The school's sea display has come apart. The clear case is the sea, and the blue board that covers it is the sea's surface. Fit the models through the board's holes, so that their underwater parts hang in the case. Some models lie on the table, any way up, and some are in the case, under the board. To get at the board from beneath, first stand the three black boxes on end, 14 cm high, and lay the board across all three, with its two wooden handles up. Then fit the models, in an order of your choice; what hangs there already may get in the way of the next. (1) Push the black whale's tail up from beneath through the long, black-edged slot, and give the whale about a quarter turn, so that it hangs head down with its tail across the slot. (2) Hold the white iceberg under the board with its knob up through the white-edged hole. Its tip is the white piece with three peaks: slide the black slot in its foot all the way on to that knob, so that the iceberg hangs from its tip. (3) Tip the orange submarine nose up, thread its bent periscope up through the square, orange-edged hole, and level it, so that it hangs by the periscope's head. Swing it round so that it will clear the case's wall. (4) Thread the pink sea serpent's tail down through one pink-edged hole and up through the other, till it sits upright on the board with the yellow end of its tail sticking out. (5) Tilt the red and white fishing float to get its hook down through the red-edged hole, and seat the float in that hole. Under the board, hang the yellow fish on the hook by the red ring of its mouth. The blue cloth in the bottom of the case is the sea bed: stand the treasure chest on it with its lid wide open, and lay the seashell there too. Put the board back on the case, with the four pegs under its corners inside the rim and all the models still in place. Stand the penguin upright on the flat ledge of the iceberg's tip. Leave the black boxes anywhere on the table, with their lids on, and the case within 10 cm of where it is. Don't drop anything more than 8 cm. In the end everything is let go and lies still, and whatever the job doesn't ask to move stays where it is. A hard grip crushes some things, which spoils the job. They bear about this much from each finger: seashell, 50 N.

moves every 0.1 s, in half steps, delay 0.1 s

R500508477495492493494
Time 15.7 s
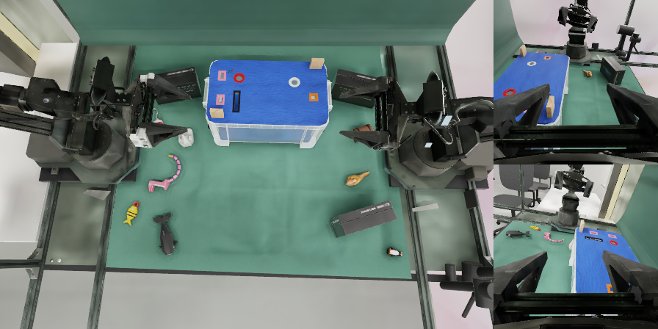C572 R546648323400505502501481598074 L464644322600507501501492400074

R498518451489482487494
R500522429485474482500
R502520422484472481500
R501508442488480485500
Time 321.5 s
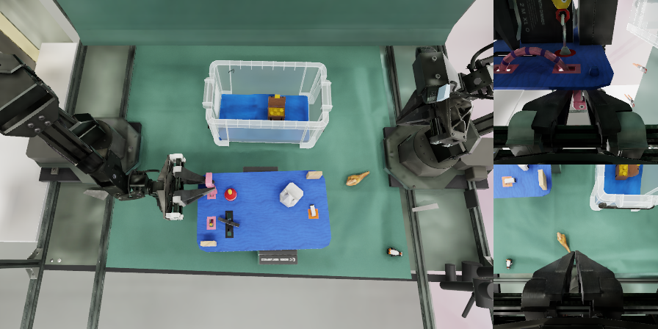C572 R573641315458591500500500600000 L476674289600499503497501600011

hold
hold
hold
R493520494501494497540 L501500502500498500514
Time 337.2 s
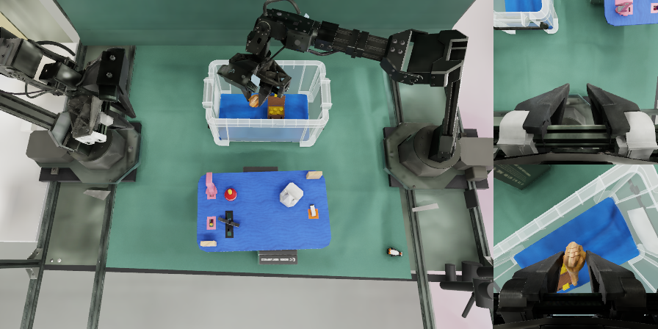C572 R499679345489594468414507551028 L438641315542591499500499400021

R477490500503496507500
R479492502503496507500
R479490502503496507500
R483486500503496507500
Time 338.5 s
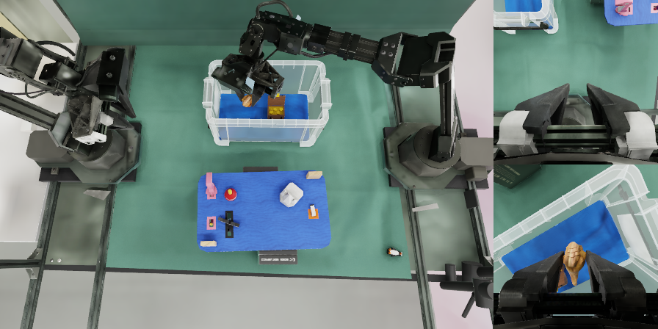C572 R495680346487594469413504549028 L438641315542591499500499400021

R500490500
R500492500
R500492500
R500494500
hold
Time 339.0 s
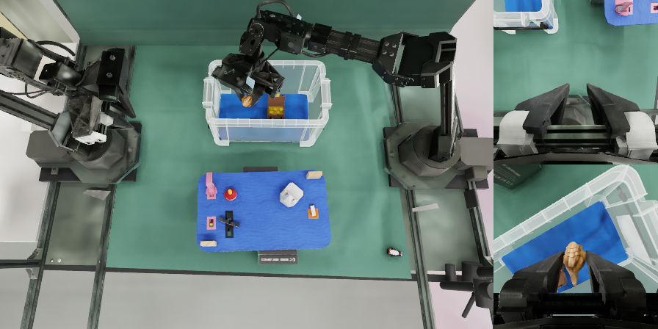C572 R495679346486594469413503549028 L438641315542591499500499400021

hold
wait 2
R500522500
R501544502
R501570502
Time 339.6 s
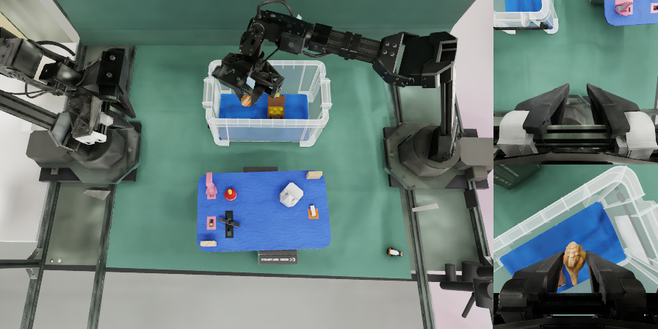C572 R495681346485594470413501549028 L438641315542591499500499400021

R504584499
R504594500
R506596500497502493500
R506582498497500493500
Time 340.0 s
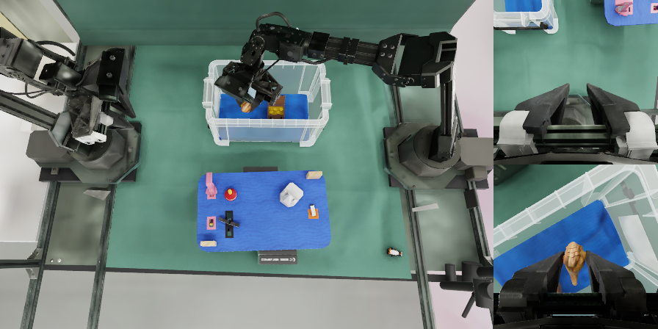C572 R494691346483594471413499549028 L438641315542591499500499400021

R508576499497500493500
R508570499497500493500
R508568499496502491500
R510564498496502491500
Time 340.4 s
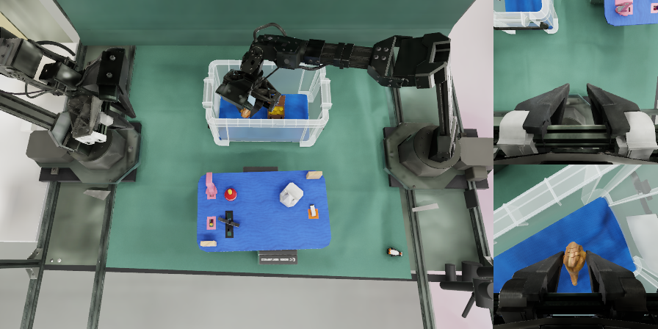C572 R494699346483594470413499549028 L438641315542591499500499400021

R510556498497500493500
R511550496497500493500
R509548496497500493500
R510550498497500493500
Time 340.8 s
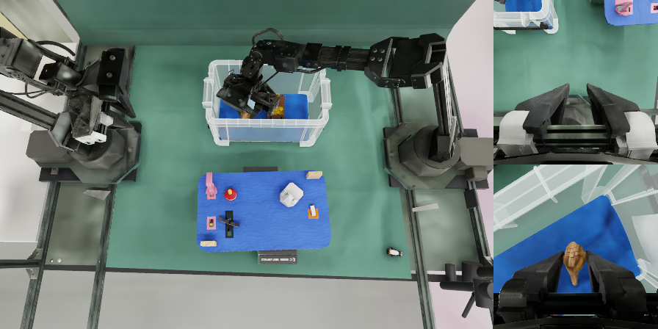C572 R494701346482594470413499549028 L438641315542591499500499400021

R512550498496500491500
R512550498496502491500
R512546498498502490500
R512540498499500492500
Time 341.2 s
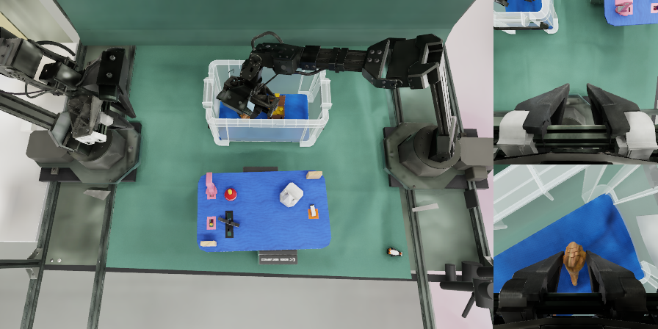C572 R494704346483594470413499549028 L438641315542591499500499400021

R511534496497500493500
R512534498497500493500
R514534497497500493500
R512532498499500492500
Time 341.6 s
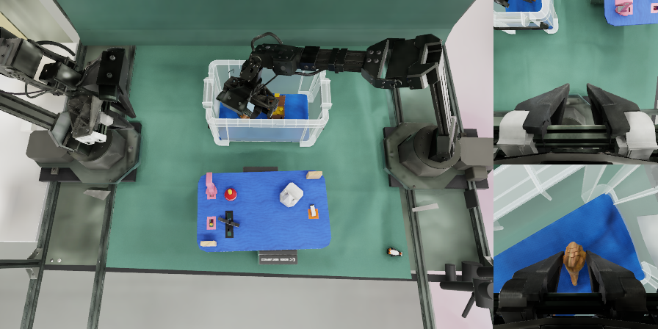C572 R494705346483594470413500549028 L438641315542591499500499400021

R510526498497500493500
R508518499
R507508502
R504504500
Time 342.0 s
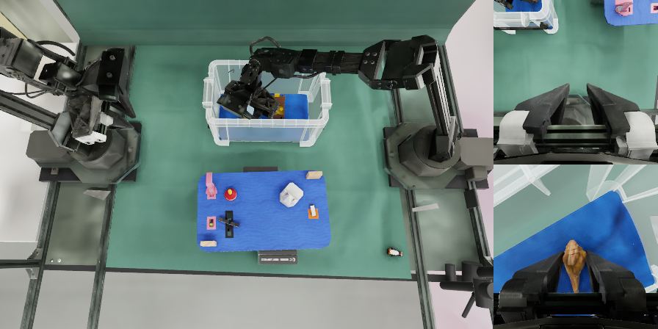C572 R495708346486594469413503549028 L438641315542591499500499400021

hold
hold
hold
R498498501501500502514 L519504488500498500511
R498498501501500502510 L538504477500496500511
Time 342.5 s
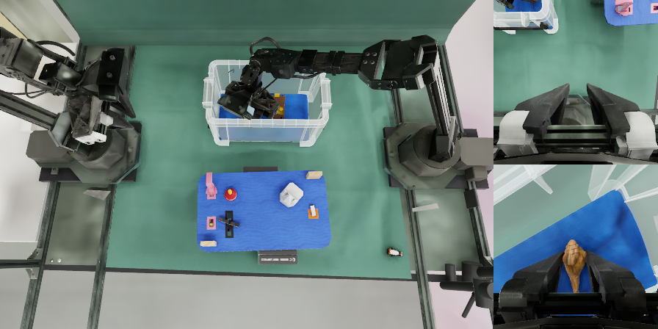C572 R495709345486594469413503549035 L440641314542591500502499400029

R498498501500500500505 L556508461503496501506
L562510450503496501500
L557510452
R496480501 L553512449501498497500
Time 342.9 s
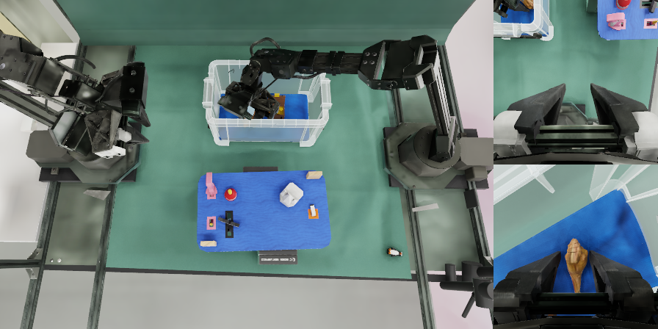C572 R496709345487594469413504548038 L450643306541591502505500400032

R496464501 L554514445503496497500
R496454501 L551514444
R494440502 L545516440502500495500
R495426504 L543516438500498494500
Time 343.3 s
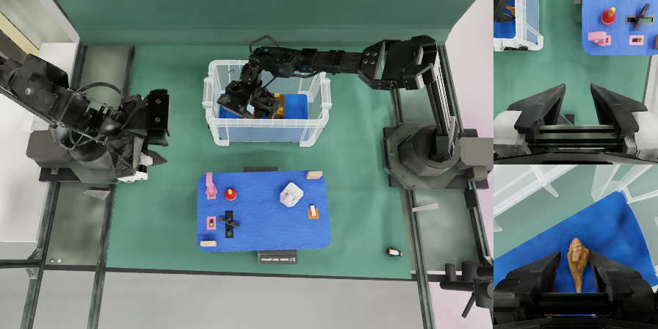C572 R496705345489594468412506548038 L458647296542591504507501400032

R493418505505502507500 L538516438
R495416504505502507500 L535518435500500496500
R494414502502502506500 L532520434502500493500
R496418500 L528520433502502493500
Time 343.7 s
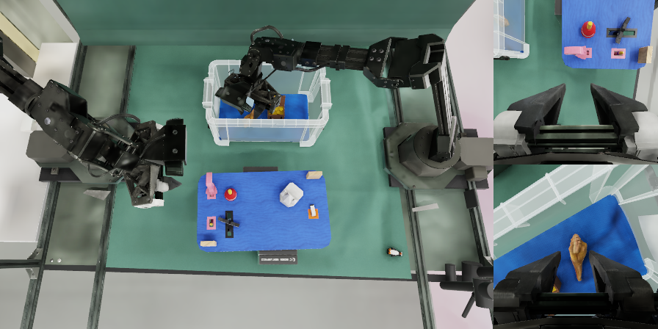C572 R496695345489594468413506548038 L464652284544590504508501400032

R496418501502500506500 L525520432500502494500
R496418501502500506500 L523520431500502494500
R497418503503500507500 L519520433499502492500
R500418496505506507500 L514522430499502492500
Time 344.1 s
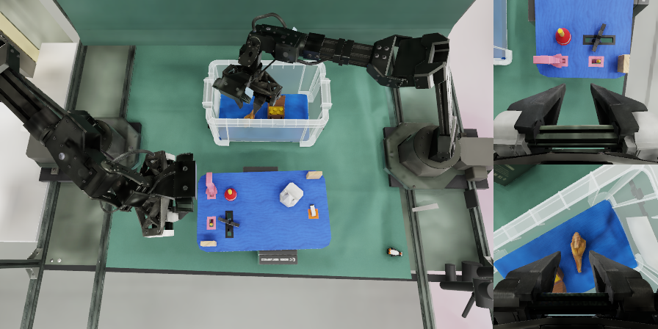C572 R496687345489594468412506548038 L468657273545589504507501400032

R506418487506510504500 L511524429499502492500
R506422483506508504500 L508522432498504494500
R514422465507512506500 L505516442498504494500
R524424450509518507500 L503512452497502493500
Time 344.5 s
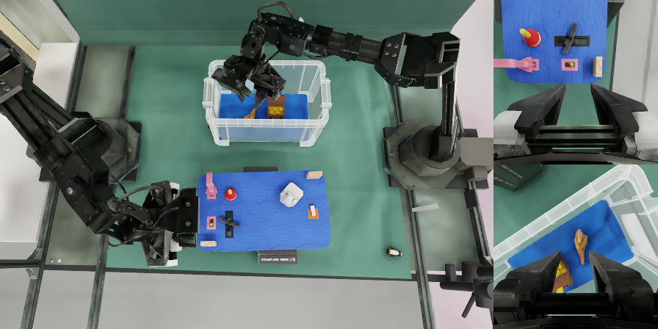C572 R497677343487595471416505554038 L469663261547588503506501400032

R529426442511520506500 L502510456497502493500
R536434439508522505500 L502502471
R542440441508524505500 L502492489
R547444443509524507500 L502486499
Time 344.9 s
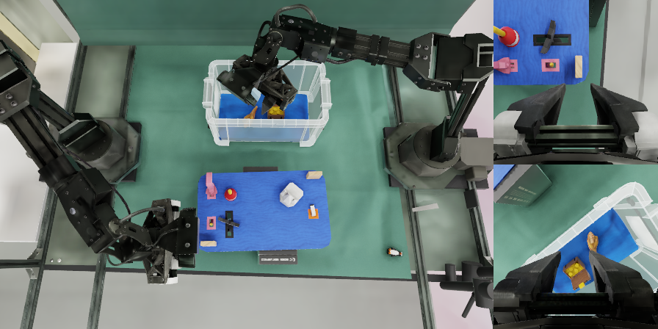C572 R503667334482596479425500566038 L469666256548587503505500400032

R531460464507514506500 L501486502
R535466463505514507500 L501486502
R545466461503522507500 L501486502
R553458454504526511500 L500486500
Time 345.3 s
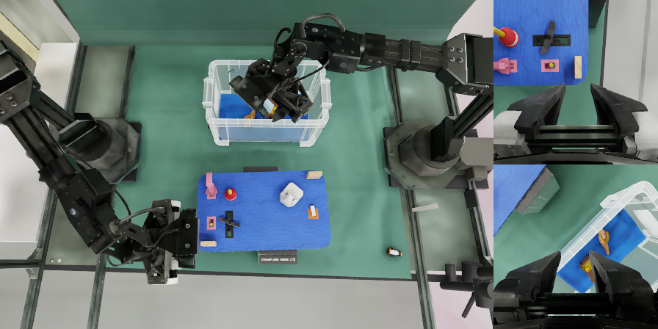C572 R510661327477596484434496575038 L469666256549587503505500400032

R557464443504526511500 L500486500
R560472445502528512500 L500488500
R554480456502524510500 L497492499
R552488456500526511500
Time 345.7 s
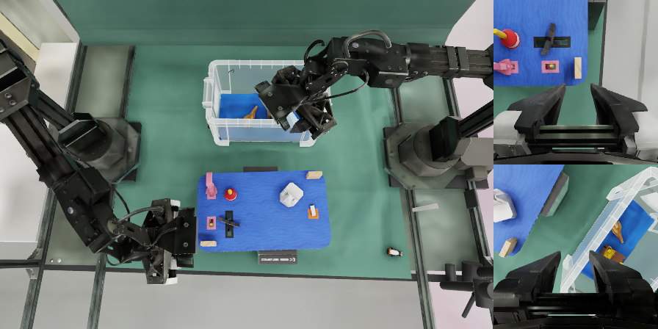C572 R520655318469595490448492585038 L470664256550587502505499400032

R555498455498532511500
R543500462500524511500
R542510458498524511500
R545524457494530511500
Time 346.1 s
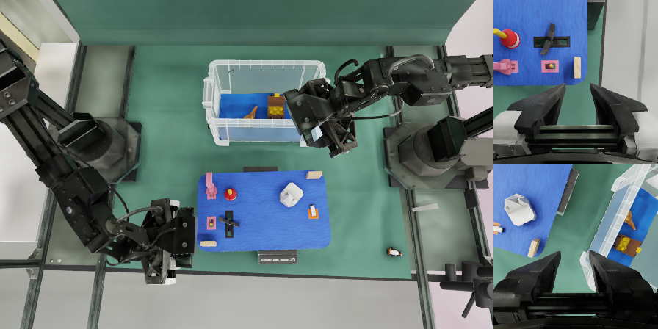C572 R529655311463593496465490593038 L469664256550587502505499400032

R534520465495522508500
R527524464495518508500
R524528467495520508500
R525528465495518508500
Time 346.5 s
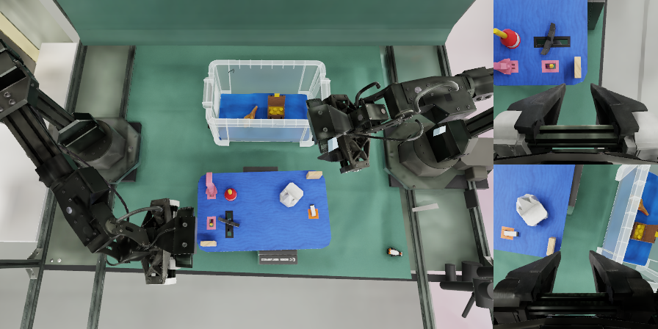C572 R536659303456590498482494598038 L469664256550587502505499400032

R518522474496512506500
R512518480496510506500
R511516483496510506500
R511516483498508505500
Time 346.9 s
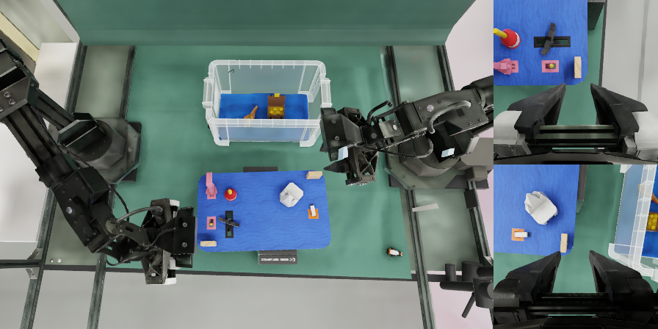C572 R540662300453588498490497599038 L469664256550587502505499400032

R508516486498506505500
R506514487
R506514487499504503500
R506514489499504503500
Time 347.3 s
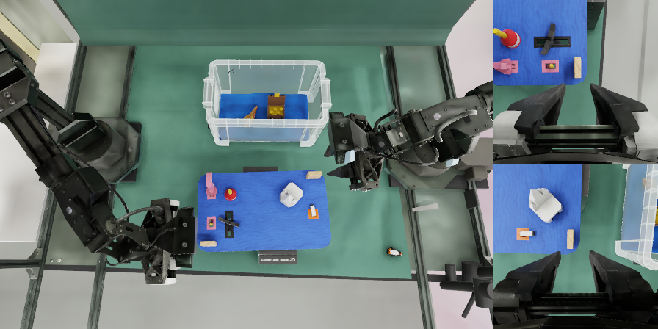C572 R541663298452588497493499600038 L469664256550587502505499400032

R506512489500504504500
R502510493
R498508494
R495506498
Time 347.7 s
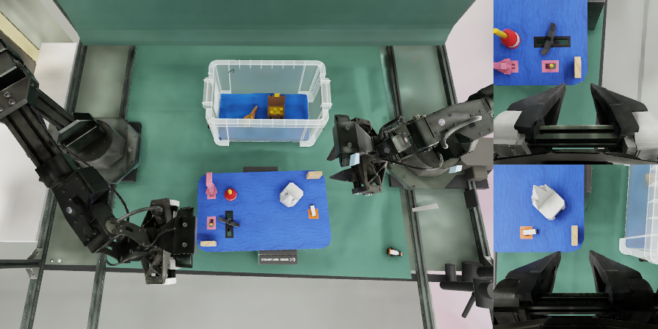C572 R543664297450587498495500600038 L469664256550587502505499400032

R496506500
R496506500
R496506500
R497506499
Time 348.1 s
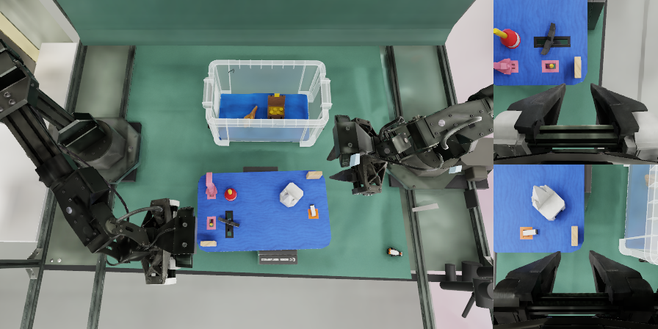C572 R542664297450586498495500600038 L469664256550587502505499400032

R497506499
R497506499
hold
hold
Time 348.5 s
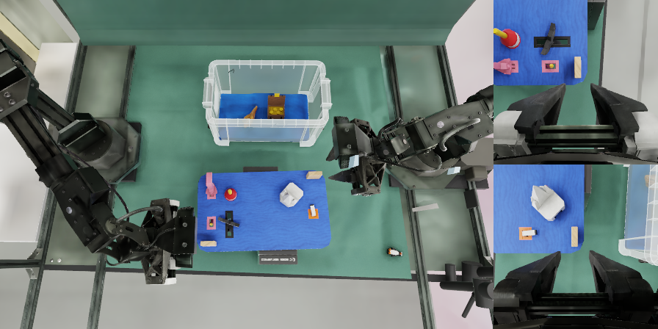C572 R542665297450587498495499600038 L469664256550587502505499400032

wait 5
R491518499500500500495 L511518500
R480534497500500500495 L522536502
R485530499 L520534503
R484530504 L521544511
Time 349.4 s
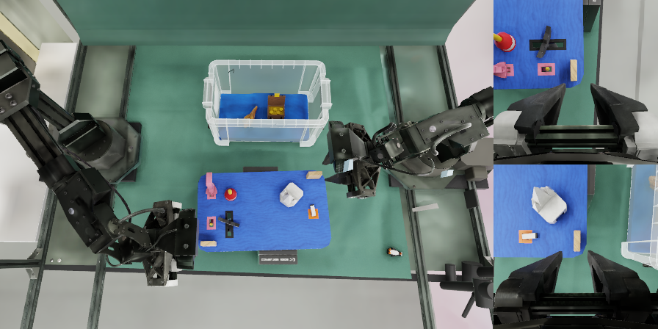C572 R540668295450587498494499600033 L471666254551586500504497400032

R483530506 L519546510
R483530506 L519546510
R488522507 L514540509
R490518508 L513536510
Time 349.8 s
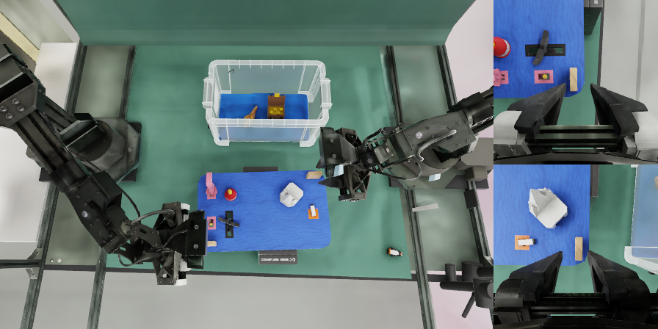C572 R537673295450587498494499600033 L474670255551586500504497400032

R490516508 L513534510
R490516508 L511534511
R490516508 L511534511
R490516508 L511534511
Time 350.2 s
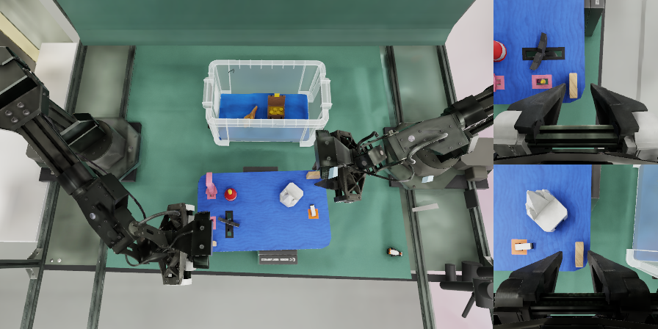C572 R536676295450587498494499600033 L476673255551586500504498400032

R492514507 L510530509
R495508508 L506526510
R499504509 L502522512
R501502508 L502520510
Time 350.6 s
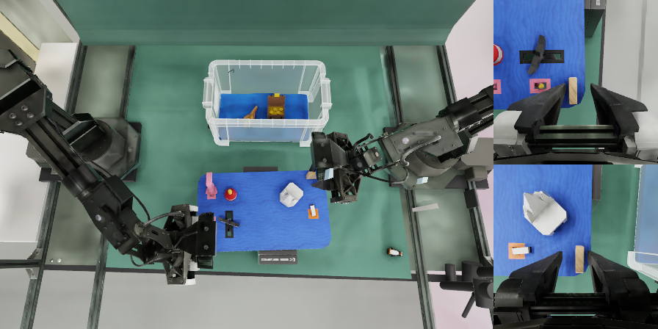C572 R535677295450587498494499600033 L477674255551586500504498400032

R499502509 L500520511
R499502509 L502518510
R500500506 L502518510
L501514508
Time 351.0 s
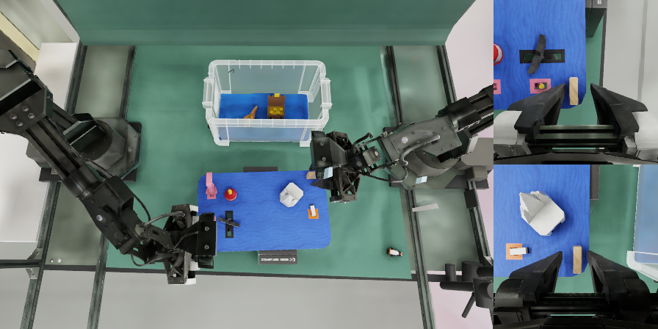C572 R535678296450587498495499600033 L477676255551586501504498400032

L500508504
L500506504
hold
hold
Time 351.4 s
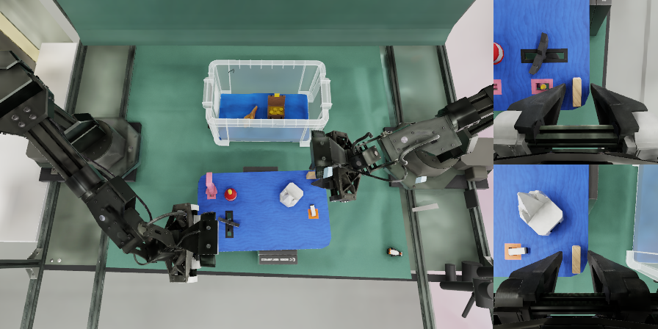C572 R535678296450587498495499600033 L477677256550587502505499400032

hold
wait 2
R500500500500502500467 L500500500502500499469
R500500500500502500467 L500498500500500500469
R500498500500500500482 L497500499500500500483
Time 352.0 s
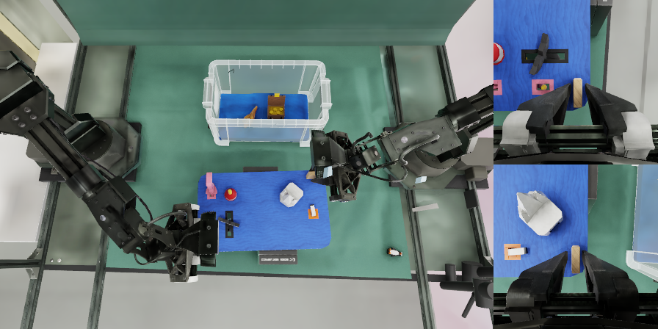C572 R535678296450587499496499600010 L477677256550586502505500400010

R501500497500500500491 L497500499500500500491
R501500497500500500491 L500498500500500500491
R499498498500500500491 L499500498500500500491
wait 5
R500476500 L499476498
R500452500 L499452498
R499428498 L501426497
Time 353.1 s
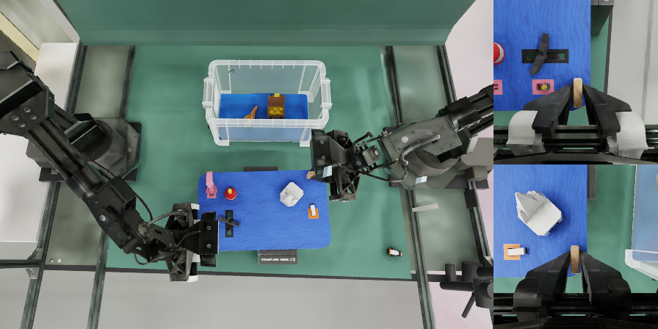C572 R535675297451587500496498600010 L477676257550587504505502400010

R499412498 L500406494
R499406498 L499394492494500496491
R499402498 L500394494494500496491
R499402496 L497394493494502496491
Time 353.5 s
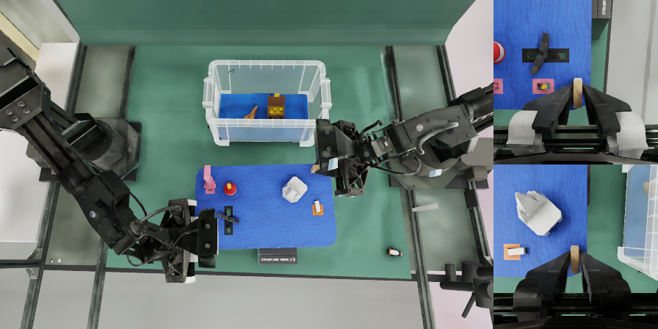C572 R535662297452588500496498600010 L477663257549587505505503400010

R497402497498498505491 L497392493494502496491
R497404503498498505491 L497392499494502496491
R499406509 L498392507494502496491
R501424536 L498414535494502496491
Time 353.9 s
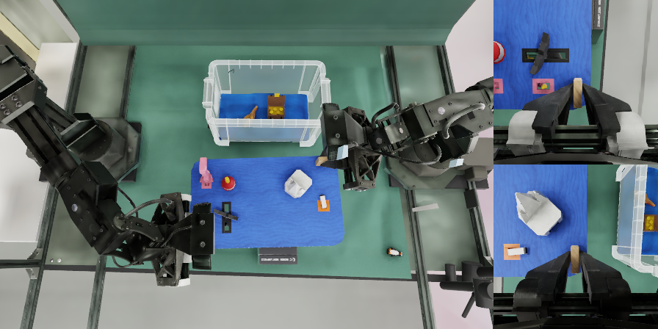C572 R535648297452588500496498600010 L477649257548587505505503400010

R502442561 L500432560494502496491
R502462555498500505491 L499452552494502496491
R501478558 L498468561494502496491
R500486566500502504491 L497480570496504495491
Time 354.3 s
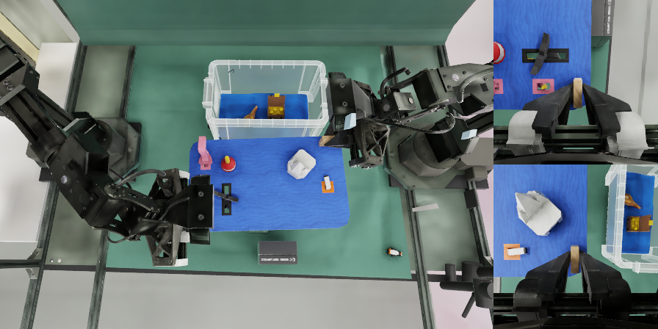C572 R536642306452588499496499600010 L478642266549587503505501400010

R500488562 L499484563
R503492563 L499484565
R503494569 L500486571
R502494561 L501488564
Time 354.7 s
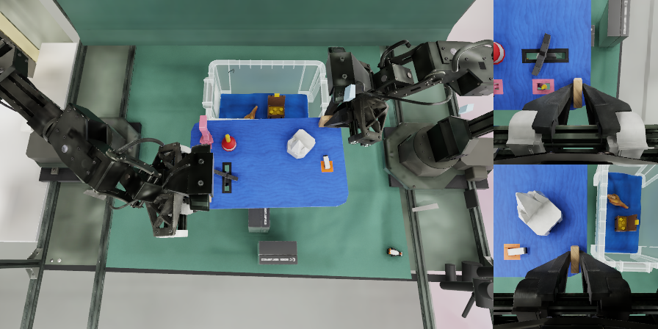C572 R536641318451587499497499600010 L478642279549587503504501400010

R503496563501502502491 L501488564
R503498569 L501488568496504495491
R502498561 L500488562
R504496565 L502490566
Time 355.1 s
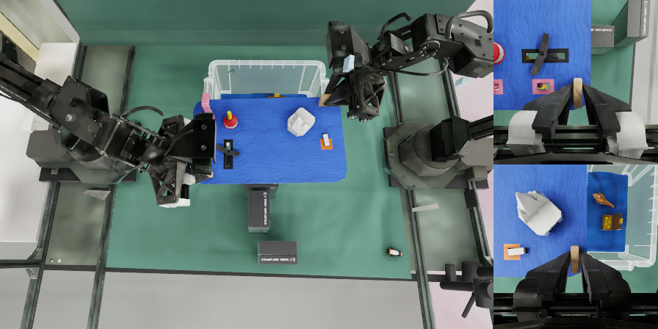C572 R537641329451587500498499600010 L478641291549587502503501400010

R503498569 L501490568
R500498562 L500490562
R499498565 L499490563
R499498569500502500491 L498490567
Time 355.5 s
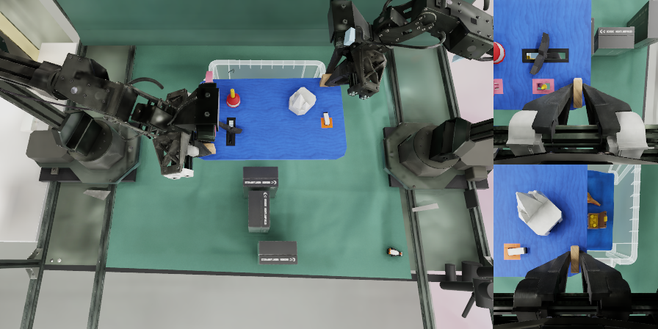C572 R538641340451587499498500600010 L479641302549587501502500400010

R499496563 L500490560
R498496567 L499492565
R498496572 L499490569497502497491
R499496565 L500490562
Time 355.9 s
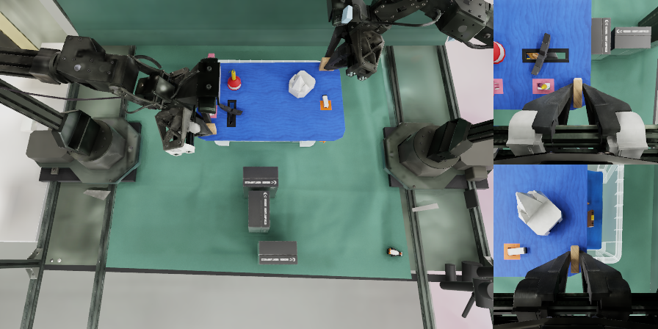C572 R538641351451587500499500600010 L479641314549587501501500400010

R499496565 L502492561
R499496558 L500492556
R501496558 L501492558
R500494543 L501492540
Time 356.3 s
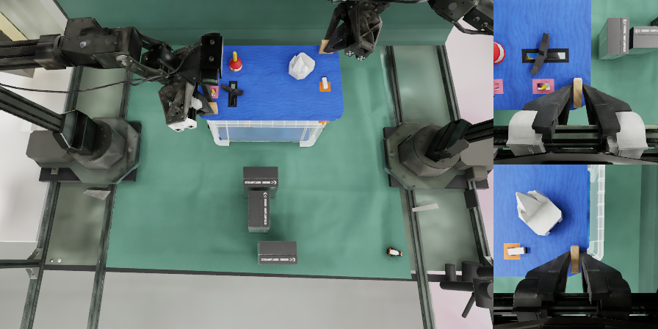C572 R538641362451587500500500600010 L479641325549587500500500400010

R499494537501500502491 L500492534
R500494532 L500492528
R500492532 L500492528
R498496529 L502492523
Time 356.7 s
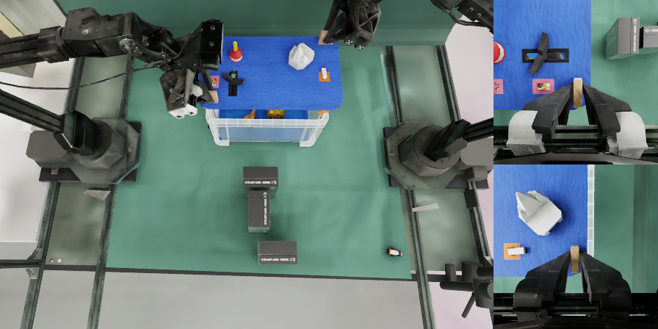C572 R538641366451587499500501600010 L479641330549587500500500400010

R499496526 L502492523499500496491
R500494523 L503490520
R501494525 L503492520
R501494525 L505492519
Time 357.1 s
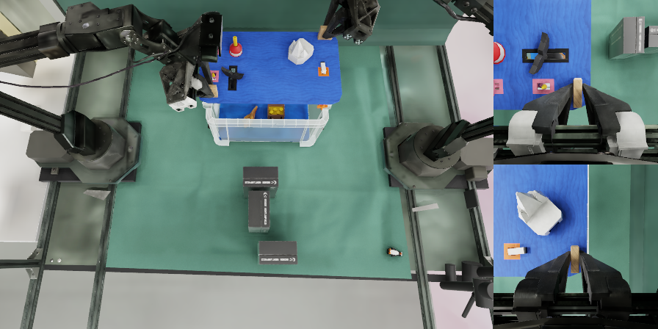C572 R538641370451587499500501600010 L478641333550587500500500400010

R502494521 L504492516
R501494515 L505492509
R502494510 L506492504
R502494510 L506492504
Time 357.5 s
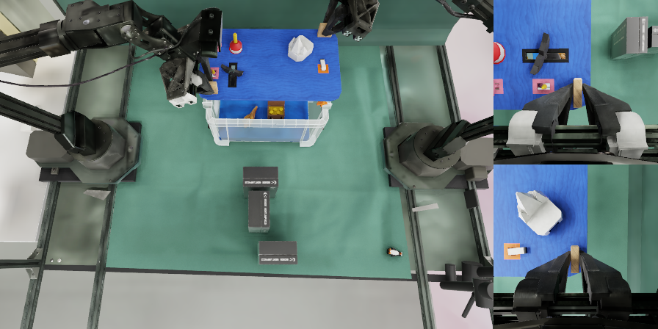C572 R538641371451587499500501600010 L478641334550587500500500400010

R502494510 L506492504
R501494508 L504492505
R500494506 L503492501
R501496504 L502492499
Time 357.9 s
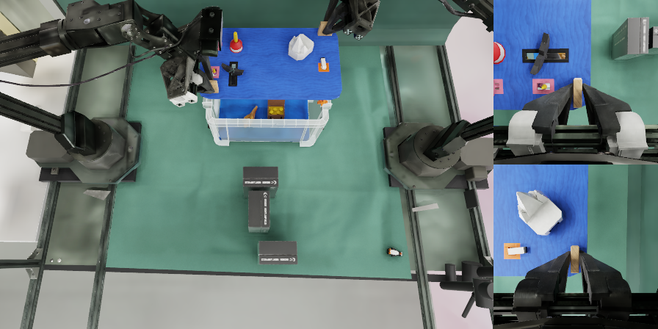C572 R538641371451587499500501600010 L479641335550587500500500400010

L502494499
L502496499
hold
hold
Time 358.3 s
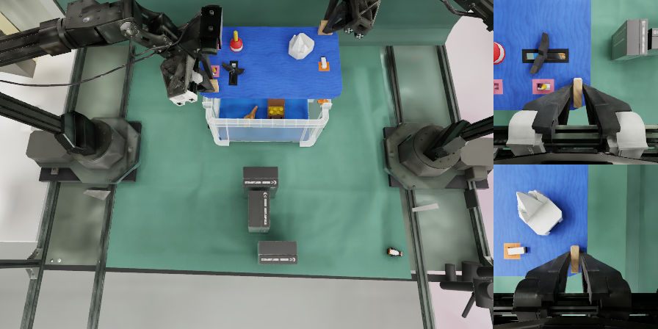C572 R539641372450587499499501600010 L479640335550586499500499400010

hold
hold
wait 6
R497518503 L499518503
R492538507 L496536506
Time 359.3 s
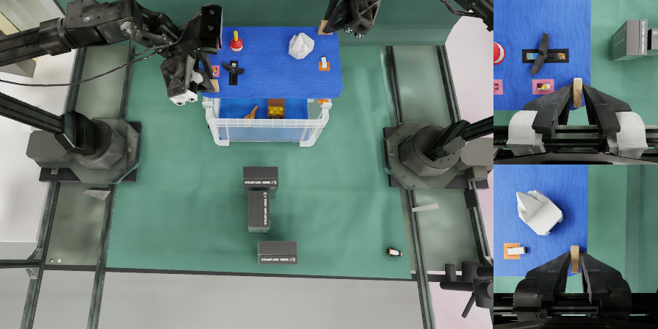C572 R539641372450587500499500600010 L479640335551586499500499400010

R493560509 L495556508
R490570506496500501491 L490568508500500504491
R491574504 L491570504
R493574498 L492570501
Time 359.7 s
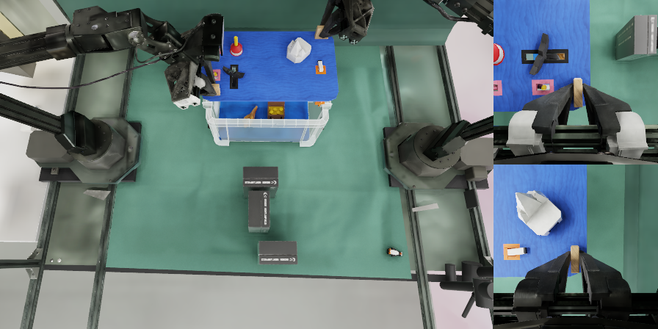C572 R538652375449586501499499600010 L479651337550586500501499400010

R495572493 L495570498
R495566493 L495564498
R497554493 L495554498
R500546489 L498548494
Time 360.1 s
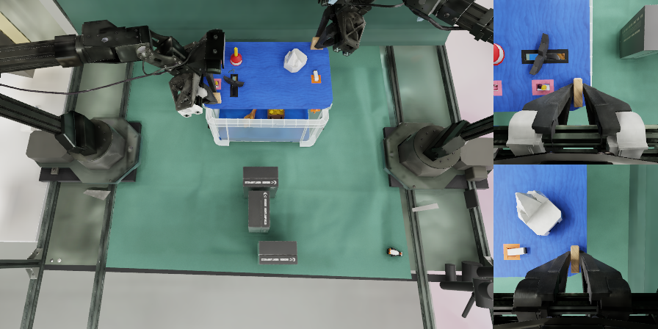C572 R537659375449586501499499600010 L479658337550586500501499400010

R501542487 L499542492
R501538487 L501538491
R499528487 L499530492
R501526485 L498526490
